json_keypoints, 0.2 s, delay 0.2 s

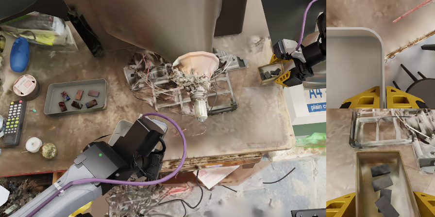R 419 -232 75, -3 79 -61, 100 4 0, 52. L 187 135 127, 31 -18 -93, -45 -89 2, 2. Camera -13 6 869, 40 11 -91, -5 -99 -15
{"right": {"points": [422.4, -326.6, 148.1, 382.9, -233.1, 74.8, 454.7, -230.5, 74.6]}, "left": {"points": [149.7, 156.7, 239.1, 181.7, 125.6, 127.2, 191.6, 145.1, 126.7]}}

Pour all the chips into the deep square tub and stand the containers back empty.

{"right": {"points": [422.5, -327.0, 145.0, 402.9, -232.6, 71.8, 434.1, -231.4, 71.6]}, "left": {"points": [61.3, 93.3, 262.9, 82.4, 58.3, 149.7, 96.4, 72.6, 149.6]}}
